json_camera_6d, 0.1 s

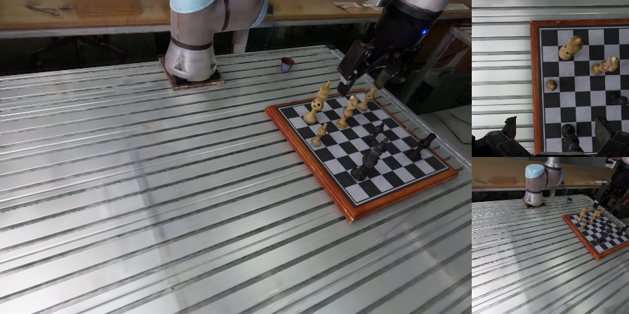R 243 -131 561, -17 59 79, 91 -22 36, 90. Camera 500, 16 -65 -74
{"arm": {"position": [0.243, -0.131, 0.561], "rotation": [-0.388, -0.776, 0.498, 0.905, -0.218, 0.365], "gripper": 0.090}}

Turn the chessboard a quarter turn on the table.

{"arm": {"position": [0.306, -0.168, 0.668], "rotation": [-0.401, -0.770, 0.496, 0.898, -0.222, 0.380], "gripper": 0.090}}
